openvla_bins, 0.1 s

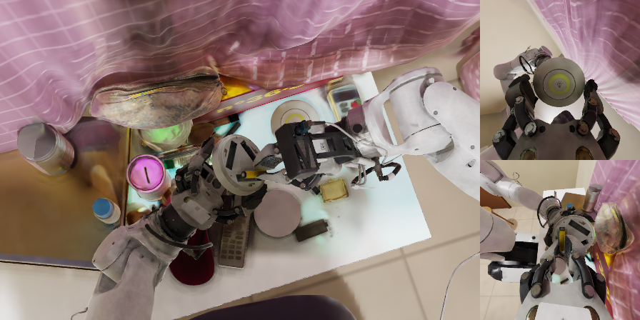R 31 17 1019, -87 33 35, -26 -94 24, 9. L -2 8 1045, 70 -63 -32, -71 -64 -28, 93. Camera 1288, 0 -21 -98

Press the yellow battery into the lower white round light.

127 128 129 128 128 128 0 128 128 128 128 128 128 113
